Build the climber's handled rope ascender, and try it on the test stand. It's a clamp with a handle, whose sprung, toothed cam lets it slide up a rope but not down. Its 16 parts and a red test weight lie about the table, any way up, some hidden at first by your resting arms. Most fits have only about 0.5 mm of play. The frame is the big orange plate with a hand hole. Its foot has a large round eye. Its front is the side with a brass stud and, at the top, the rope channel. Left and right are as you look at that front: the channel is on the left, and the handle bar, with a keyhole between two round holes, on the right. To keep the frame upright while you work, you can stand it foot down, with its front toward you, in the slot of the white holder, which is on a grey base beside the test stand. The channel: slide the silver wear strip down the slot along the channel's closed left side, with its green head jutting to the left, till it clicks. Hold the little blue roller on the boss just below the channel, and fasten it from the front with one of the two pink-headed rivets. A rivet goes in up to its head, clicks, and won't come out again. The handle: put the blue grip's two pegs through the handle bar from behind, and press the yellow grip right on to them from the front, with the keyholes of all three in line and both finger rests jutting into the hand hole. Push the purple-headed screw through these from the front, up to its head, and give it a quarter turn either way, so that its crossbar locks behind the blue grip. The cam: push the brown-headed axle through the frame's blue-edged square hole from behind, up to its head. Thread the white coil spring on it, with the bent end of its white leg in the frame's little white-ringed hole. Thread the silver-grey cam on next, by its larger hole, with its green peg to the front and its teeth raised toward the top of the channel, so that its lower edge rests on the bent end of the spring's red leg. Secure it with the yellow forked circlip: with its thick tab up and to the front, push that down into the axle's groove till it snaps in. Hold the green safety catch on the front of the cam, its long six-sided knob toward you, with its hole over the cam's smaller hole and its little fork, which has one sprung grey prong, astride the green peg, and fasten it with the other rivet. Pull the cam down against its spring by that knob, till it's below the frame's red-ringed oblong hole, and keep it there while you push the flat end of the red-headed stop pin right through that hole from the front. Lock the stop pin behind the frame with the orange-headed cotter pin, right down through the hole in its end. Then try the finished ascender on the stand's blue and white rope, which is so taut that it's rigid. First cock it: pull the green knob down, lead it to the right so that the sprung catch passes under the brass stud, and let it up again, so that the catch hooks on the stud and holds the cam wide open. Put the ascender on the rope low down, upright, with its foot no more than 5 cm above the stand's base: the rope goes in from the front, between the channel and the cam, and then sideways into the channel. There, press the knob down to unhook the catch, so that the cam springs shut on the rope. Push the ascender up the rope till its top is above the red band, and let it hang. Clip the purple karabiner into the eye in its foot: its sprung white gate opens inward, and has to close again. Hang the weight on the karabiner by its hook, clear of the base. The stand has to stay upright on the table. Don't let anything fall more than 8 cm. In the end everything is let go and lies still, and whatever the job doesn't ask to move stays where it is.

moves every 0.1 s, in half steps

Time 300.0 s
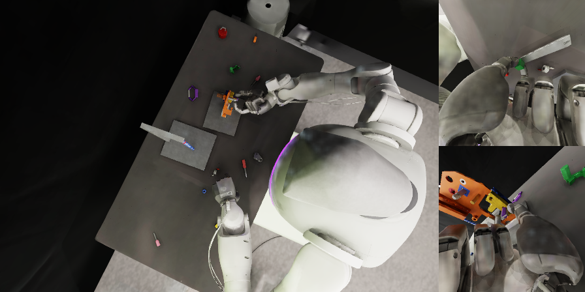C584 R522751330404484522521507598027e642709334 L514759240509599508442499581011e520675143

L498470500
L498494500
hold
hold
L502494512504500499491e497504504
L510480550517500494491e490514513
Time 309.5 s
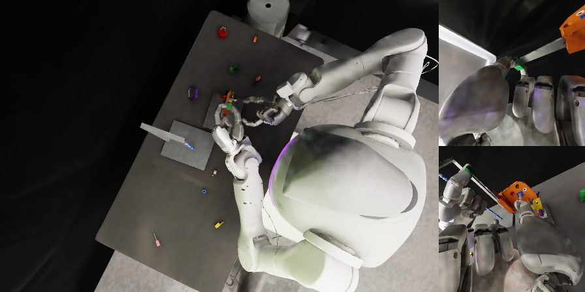C584 R528722311400498509509490599059e650683347 L511702308521488597402504521011e536722181

L500504500
L500506500
L500504500
hold
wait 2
L502504500
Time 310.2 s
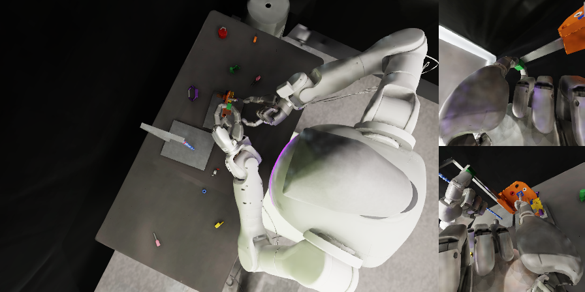C584 R528722311400498509509490599059e650683347 L511702308521488597402504521011e536722181

L502508500
L500508500
L500506500
L500504500
L500506500
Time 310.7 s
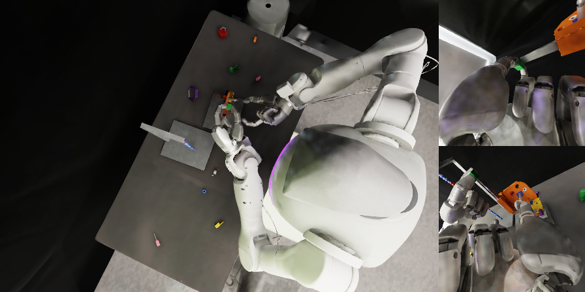C584 R528722311400498509509490599059e650683347 L511704308521488597402504521011e536722181

L500508500
L502506500
L502506500
L500506500
L500506500
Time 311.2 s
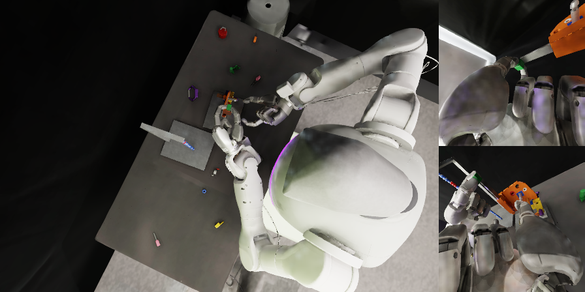C584 R528722311400498509509490599059e650683347 L511706308521488597402504521011e537723181

L500506500
L500506500
L500506500
L502506500
L502506500
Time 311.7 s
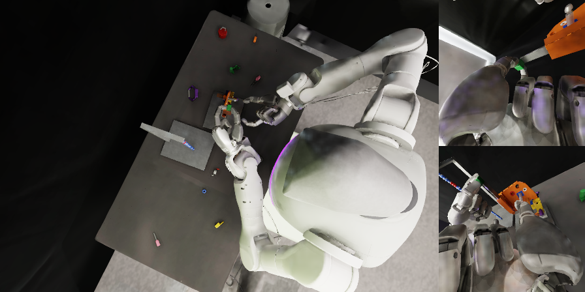C584 R528722311400498509509490599059e650683347 L511707308521488597402504521011e537723181

L500506500
L500506500
L500508500
L500506500
hold
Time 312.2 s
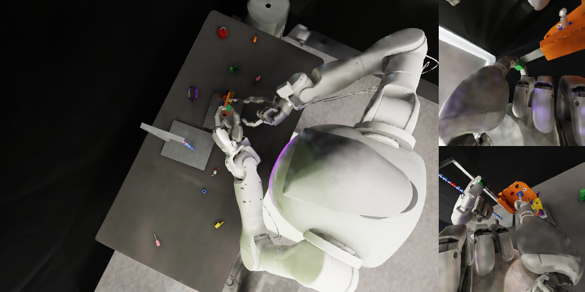C584 R528722311400498509509490599059e650683347 L511709308521488597402504521011e538723182

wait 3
L500504500
L500506500498502500491
L502506500
L500506500
L500508500
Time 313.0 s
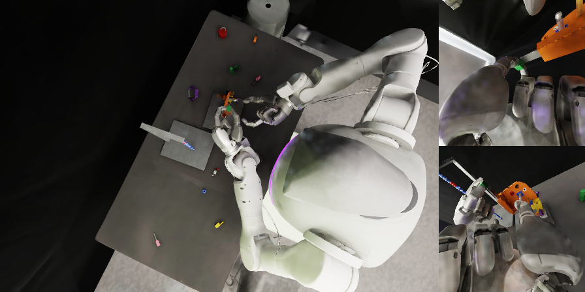C584 R528722311400498509509490599059e650683347 L511710308521488597403504522011e538723181

L502508500
L502508500
L500506500
L500506500
L500508500
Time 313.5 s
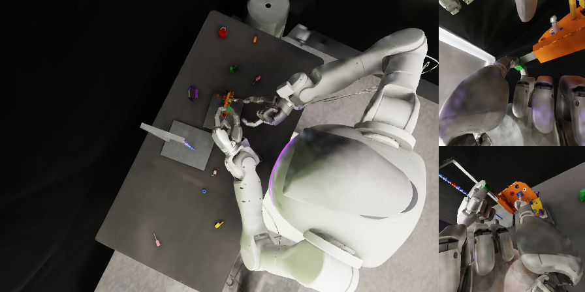C584 R528722311400498509509490599059e650683347 L511712308521488597403504522011e538723181

L502508500
L502506500
L500506500
L500508500
L502508500
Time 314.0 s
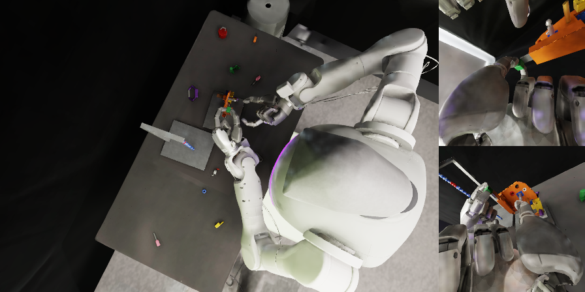C584 R528722311400498509509490599059e650683347 L511714308521488597403504522011e539724182

L502506500
hold
L500500500
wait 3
L500504500
L500506500
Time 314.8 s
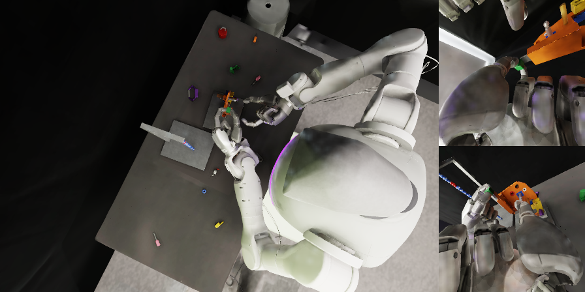C584 R528722311400498509509490599059e650683347 L511715308521489597403504522011e539724182

L500504500
L500504500
L500508500
L500506500
L500504500
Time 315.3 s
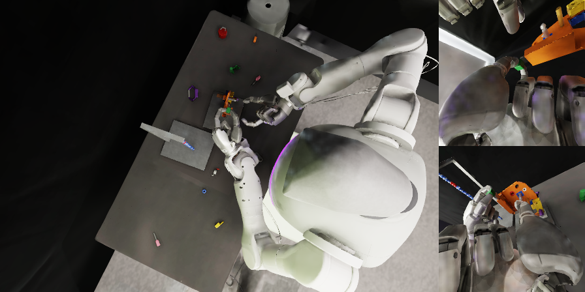C584 R528722311400498509509490599059e650683347 L511716308521489597403504522011e539724182

L500506500
L500506500
L500504500
L500506500
L500506500
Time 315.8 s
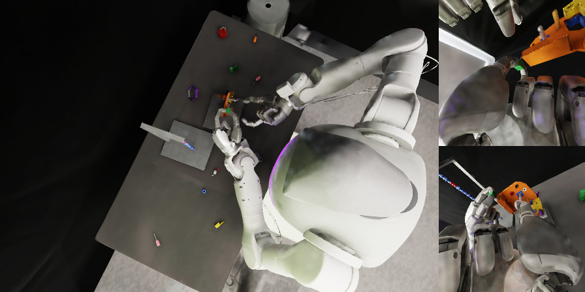C584 R528722311400498509509490599059e650683347 L511718308521489597403504522011e540724182

hold
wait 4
L500502500
hold
L500502500
L500504500
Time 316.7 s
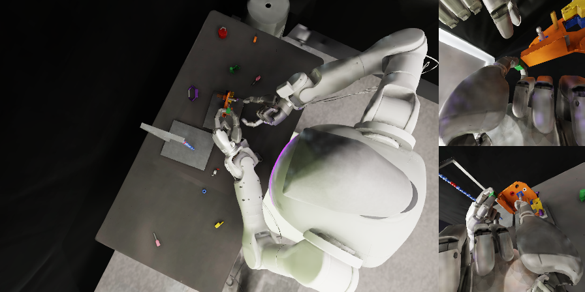C584 R528722311400498509509490599059e650683347 L511718308521489597403504522011e540724182

hold
hold
L500502500
hold
L500504500
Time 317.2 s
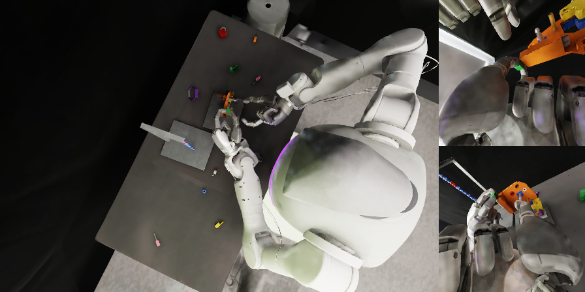C584 R528722311400498509509490599059e650683347 L511719308521489597403504522011e540724182

hold
L500502500
L500504500
L500504500
L500500500
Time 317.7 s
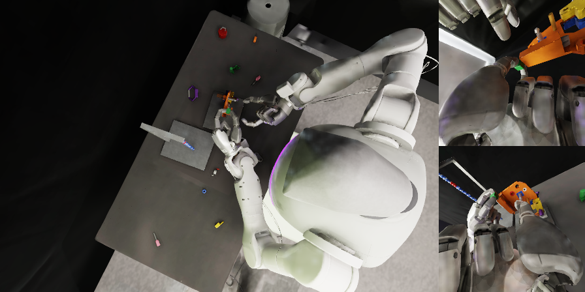C584 R528722311400498509509490599059e650683347 L511719308521488597403504522011e540725183

hold
hold
hold
L500500500500500500521
L500500500500500500521
L500500500500500500515
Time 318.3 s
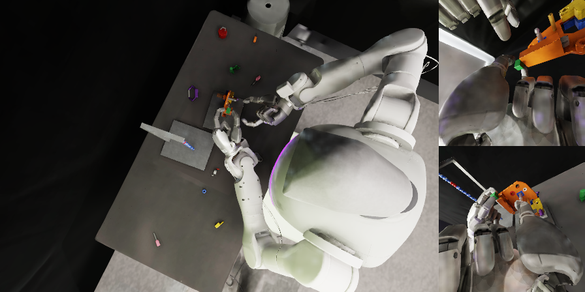C584 R528722311400498509509490599059e650683347 L511719308521488597403504522026e540725182

hold
hold
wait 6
L495484489
L489470478
L485466474
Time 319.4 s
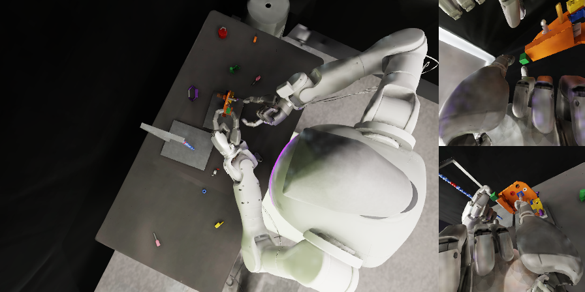C584 R528722311400498509509490599059e650683347 L510715305521488597403504522027e539723180

L487464474
L492480485
L499498496
hold
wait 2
L495508493498498500500e501498492
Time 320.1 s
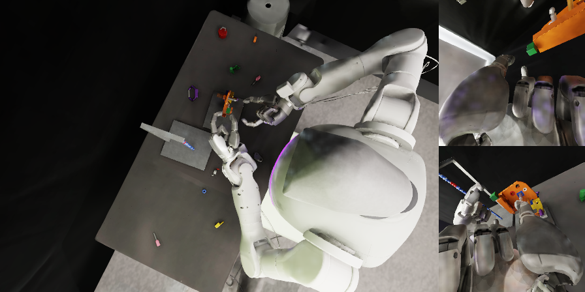C584 R528722311400498509509490599059e650683347 L509711302521488597403504522027e538722176

L480532471488496500500e502492472
L462562438476492501500e506482442
L451586411464490501500e507470420
L446600386453488502500e506456406
L446604362447488505500e506438396
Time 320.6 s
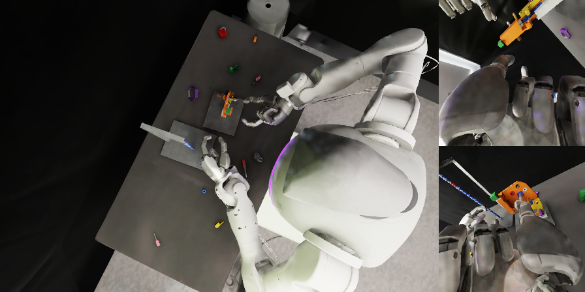C584 R528722311400498509509490599059e650683347 L497731280513520597401508511027e539713158

L452598346443490507500e506422396
L458586341438492508500e501408403
L464570342436494508500e495396417
L471550353438498510500e491392432
L479534370444502511500e486394452
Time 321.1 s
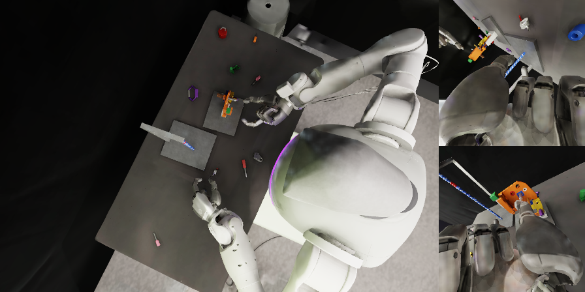C584 R528722311400498509509490599059e650683347 L488750240504570572400503502027e538689136

L484520393450504510500e482404467
L489510416459506509500e482418482
L492504440469504508500e485438492
L496502467481502506500e490466497
L499500490494502501500e496488499
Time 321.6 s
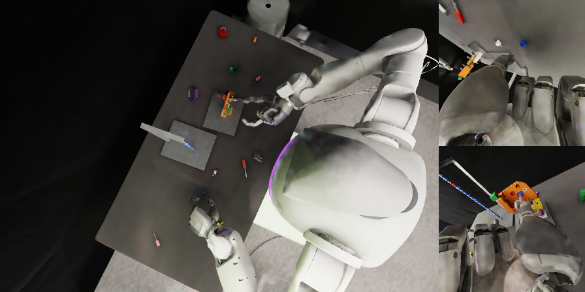C584 R528722311400498509509490599059e650683347 L485752224501587549400498505027e535672131

hold
hold
hold
hold
L500504502500500500522
L499506504500500500522
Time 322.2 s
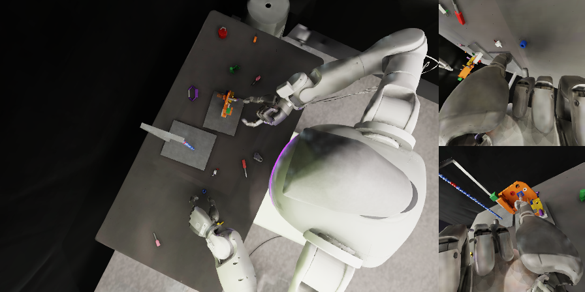C584 R528722311400498509509490599059e650683347 L485752224501587548400498506043e535673131

L499506504500500500510
L499506504
L499506504
L499506504
L500506502
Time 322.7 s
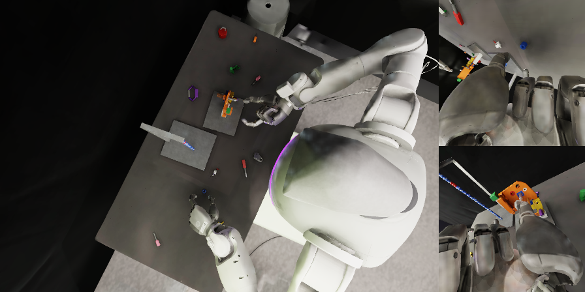C584 R528722311400498509509490599059e650683347 L485754225501587548400498506048e536676132

L500506502
L499506504
L499506504
L499506504
L499506504
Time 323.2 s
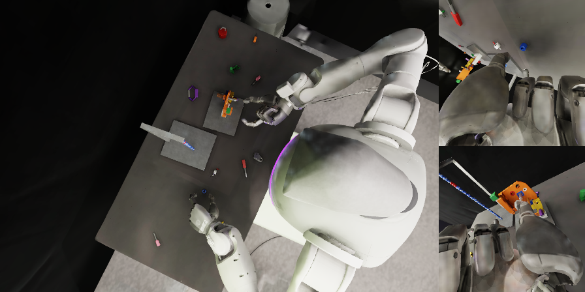C584 R528722311400498509509490599059e650683347 L485755226501587548400498506048e537679132

L500506502
hold
hold
hold
hold
L499510504500500502483
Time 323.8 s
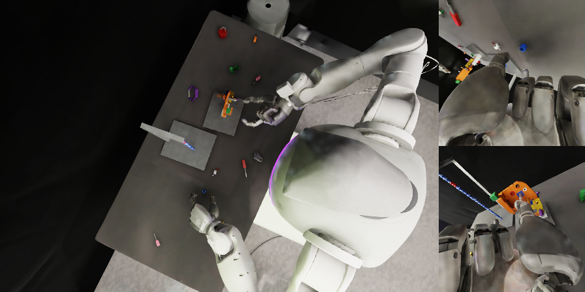C584 R528722311400498509509490599059e650683347 L485756226501588548400498506044e537680132

L501518506502500502483
L503518508502500500494
L501516508
L501516506
L501512504
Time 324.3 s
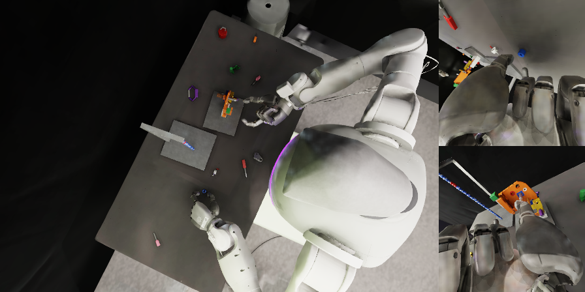C584 R528722311400498509509490599059e650683347 L486761228500587549400497506032e539686134

L501510504
L501512504
L501510504
L501508504
L501508504
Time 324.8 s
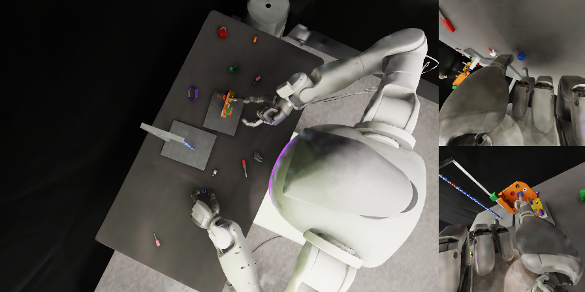C584 R528722311400498509509490599059e650683347 L486764229500587549400497506032e540689135

L501508504
L499508504
L499506504
L502504502
L500504502
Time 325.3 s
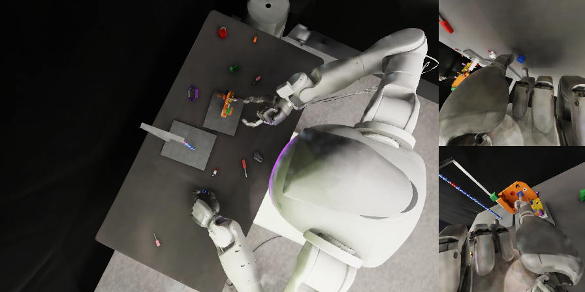C584 R528722311400498509509490599059e650683347 L486765230500587549400497506032e540691135

L500506502
L501506504
L501506504
L500506502
L500506502
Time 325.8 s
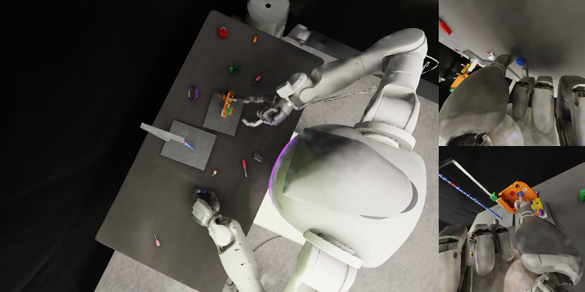C584 R528722311400498509509490599059e650683347 L486767230500587549400497506032e541693136

L499506504
L499506504e510512503
Le510510501
hold
hold
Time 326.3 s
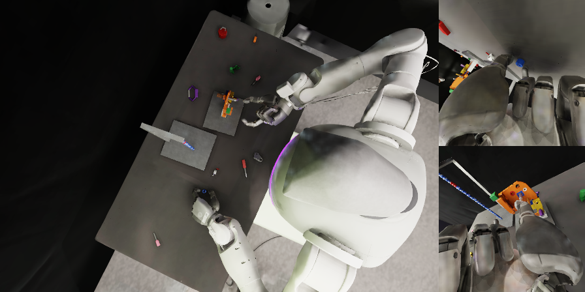C584 R528722311400498509509490599059e650683347 L486768231500587549400497506032e542695137

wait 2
L502502500
L502504500
L500504500502500500500
L500502500
L502502498
L500500500
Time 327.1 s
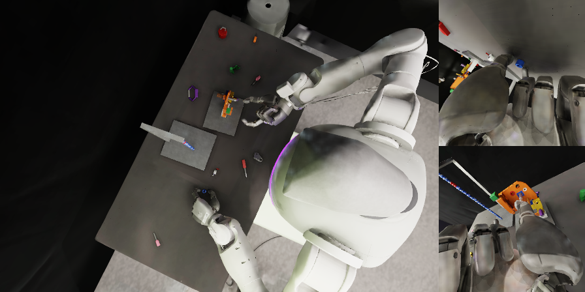C584 R528722311400498509509490599059e650683347 L486769231500587550400497506032e542695137

hold
L500498498
hold
hold
hold
hold
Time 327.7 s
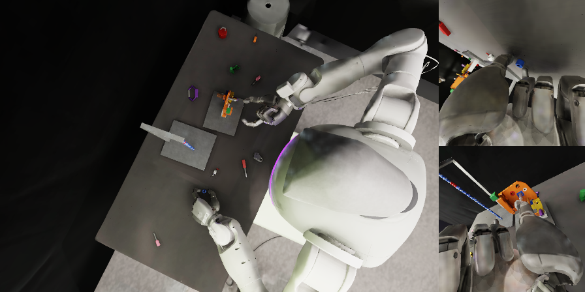C584 R528722311400498509509490599059e650683347 L486768231500587550400497506032e542695137

L500500500500500500468
L500500500500500500468
L500500500500500500488
L500500500500500500488
L500500500500500500488
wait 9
L500478500
L500456500
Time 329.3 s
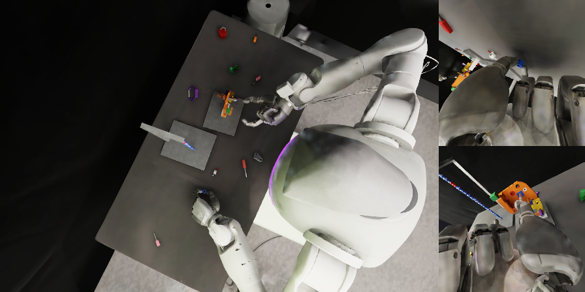C584 R528722311400498509509490599059e650683347 L486765231500587550400497506013e542693136

L500450498
L500450498
L500472500
L500496500
hold
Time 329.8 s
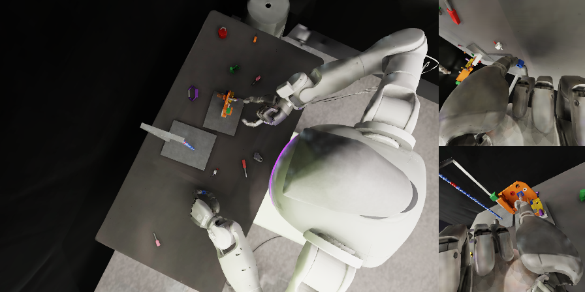C584 R528722311400498509509490599059e650683347 L486757231500587550400497506013e540686134

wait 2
R501508508516496502491
R502516516530492504491
R502518518534492504500
R502518518536492505500
R501516520536492505500
